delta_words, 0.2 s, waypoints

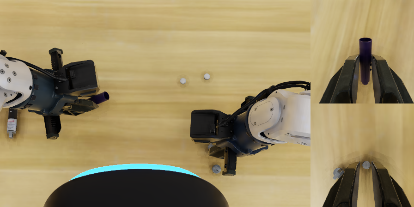R 93 829 196, -38 93 1, 8 2 100, 13. L -77 792 251, 57 81 14, 20 2 -98, 13. Camera 842, 1 95 30, 100 -1 0

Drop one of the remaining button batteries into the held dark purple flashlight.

R right 1 close 10 L right 5 up 9 away 4 tipaway 3 ccw 1 tipright 12 close 13
